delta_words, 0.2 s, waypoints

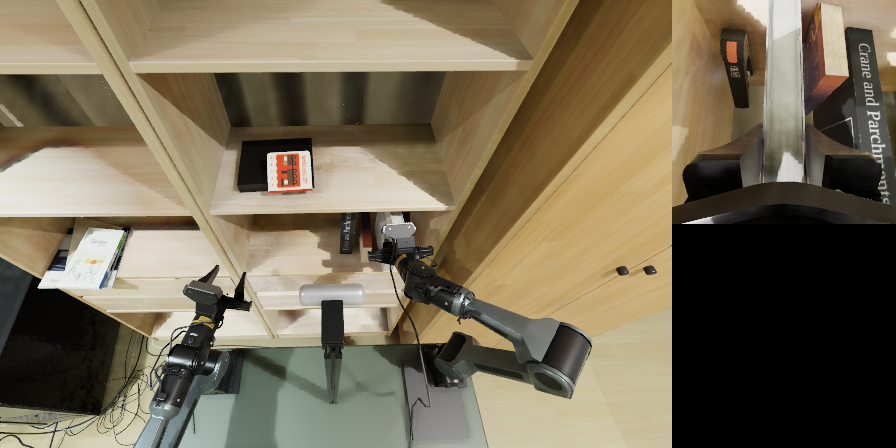R 163 736 438, -7 61 79, -100 2 -10, 30. L -267 745 347, 17 18 97, -97 -16 20, 65. Camera 917, 1 83 56, 100 -1 0

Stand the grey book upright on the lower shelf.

R right 15 up 6 near 44 tipnear 1 ccw 10 tipright 9 close 14 L right 61 up 19 away 13 tipaway 6 cw 16 tipleft 9 close 1
